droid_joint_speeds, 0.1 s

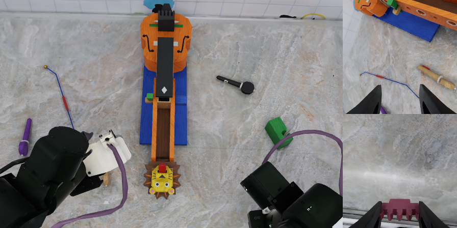R joints 40 65 44 -64 2 31, 142 -199 77, 9 1 -100, 13 -99 0, 37. L joints -39 61 50 -32 -16 36, 273 143 191, 71 -22 -67, -68 -46 -58, 38. Camera 1 8 841, 47 -2 -88, 1 -100 2

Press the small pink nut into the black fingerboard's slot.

[0.51, -0.40, -0.12, 0.43, 0.37, -0.46, 1.00, 0.38, 0.13, 0.27, -0.20, 1.31, 0.01, 0.59]
